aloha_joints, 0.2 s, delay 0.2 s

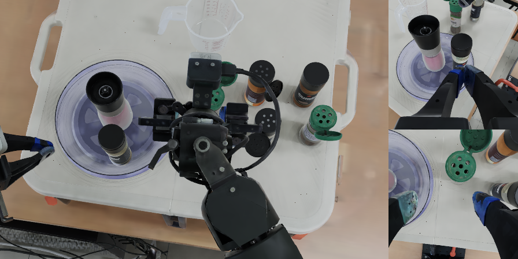R joints 18 2 -38 89 7 -32 -69, 325 -9 136, 52 8 -85, 10 -99 -4, 60. L joints -9 -79 62 88 -36 -24 -38, 225 188 177, 48 -77 -42, -85 -53 -1, 0. Camera 58 -42 911, 29 5 -96, 16 -99 0
[-0.151, -1.378, 1.074, 1.531, -0.637, -0.413, -0.658, 0.00, 0.310, 0.035, -0.659, 1.558, 0.114, -0.557, -1.200, 0.64]

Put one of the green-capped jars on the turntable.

[-0.151, -1.378, 1.074, 1.531, -0.637, -0.413, -0.658, 0.00, 0.411, -0.004, -0.634, 1.463, 0.084, -0.597, -1.294, 0.65]
